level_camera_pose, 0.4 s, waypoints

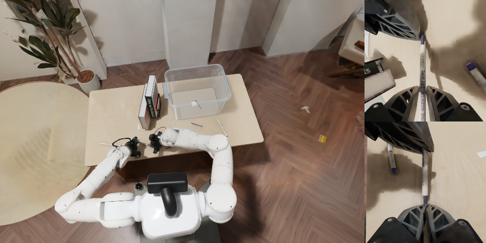R -219 1346 547, -63 77 11, 18 0 98, 4. L -300 1310 555, 22 72 66, -47 67 -57, 9. Camera 1360, 0 88 47, 100 0 0
R445836387437577511518500598004 L425827389522572566453567443009

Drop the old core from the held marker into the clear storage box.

R445836387437577512518500598000 L424827389522572566453567443000
